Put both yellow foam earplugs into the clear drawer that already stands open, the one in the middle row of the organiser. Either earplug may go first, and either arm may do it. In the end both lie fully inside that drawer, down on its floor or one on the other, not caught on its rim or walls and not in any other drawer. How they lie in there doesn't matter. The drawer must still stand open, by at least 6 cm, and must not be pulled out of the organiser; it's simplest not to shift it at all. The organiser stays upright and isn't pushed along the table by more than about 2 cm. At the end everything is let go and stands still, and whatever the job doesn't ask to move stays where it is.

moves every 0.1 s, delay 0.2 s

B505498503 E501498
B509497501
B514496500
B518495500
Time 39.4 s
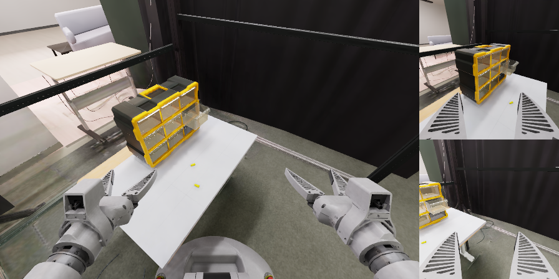C545 R575607324503536593600500497119e551557164 L444608324501536593600497500119e458556162 E500544

B519494500
B520494500
B520493500
B520493500
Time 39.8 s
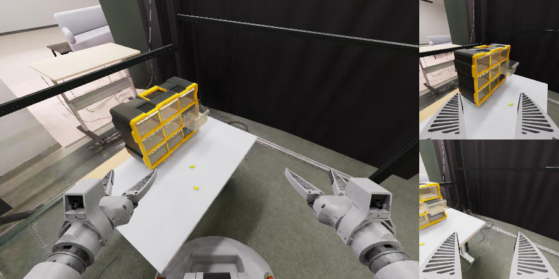C545 R574606325504536593600500496119e547556165 L443606326502536593600497499119e454555164 E500544

B520493500
B520493500
B520493500
B521493500
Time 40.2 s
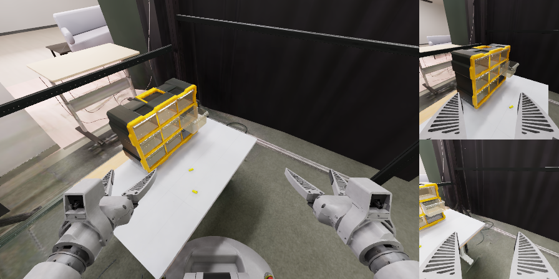C544 R576606322503536593600500497119e551556162 L445606322501536593600497500119e458555160 E500544

B521493500
B521494500
B520494500
B520494500
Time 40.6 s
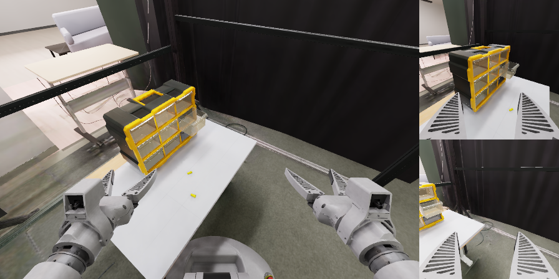C545 R573607322505536593600500494119e545557163 L442608325503536593600497498119e452556163 E500544

B520493500
B520493500
B520493500
B520493500
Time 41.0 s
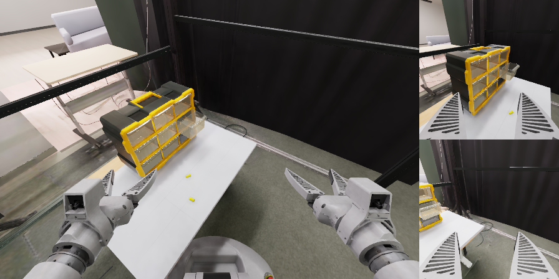C545 R576608325504536593600500496119e549557164 L445608326502536593600497499119e456556164 E500544

B520493500
B520493500
B520493500
B520493500
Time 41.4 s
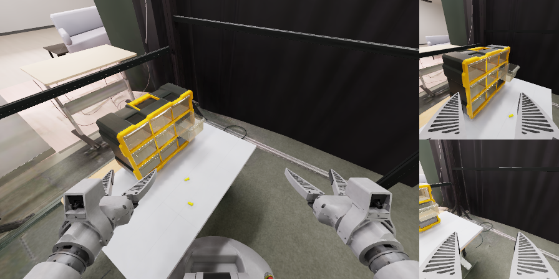C544 R576607326503536593600500497119e552556165 L445607325501536593600497500119e459555163 E500544

B520494500
B520494500
B520494500
B516495500
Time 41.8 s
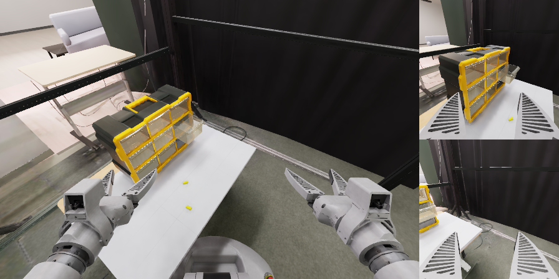C545 R575608327503536593600500497119e550558167 L444608327501536593600497500119e457557165 E500544

B511496500
B507497500
hold
hold
